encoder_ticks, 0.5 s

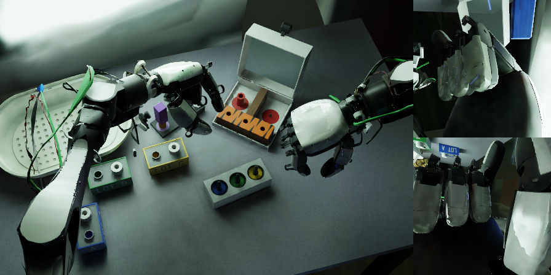R joints -28 -42 61 -89 54 14, 310 -178 126, -66 27 -70, -38 -93 0, 18, tips 42 95 67, 45 51 71, 24 75 5, 38 73 -10, 51 70 -25. L joints 19 -92 112 94 -42 -62, 486 -33 139, -69 -65 -32, 70 -71 -9, 44, tips 34 -103 76, 36 -34 79, 22 -73 12, 37 -72 -1, 51 -71 -14. Camera -18 164 1008, 46 -17 -87, -35 -94 0
1731,1574,2746,1040,2665,2211,18,42,95,67,45,51,71,24,75,5,38,73,-10,51,70,-25,2260,998,3323,3112,1574,1342,44,34,-103,76,36,-34,79,22,-73,12,37,-72,-1,51,-71,-14

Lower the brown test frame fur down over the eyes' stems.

1731,1574,2746,1040,2664,2211,24,42,95,67,45,52,71,24,75,5,38,73,-10,51,70,-25,2230,922,3287,3295,1740,1410,53,34,-104,76,36,-34,79,22,-73,12,37,-72,-1,51,-71,-14
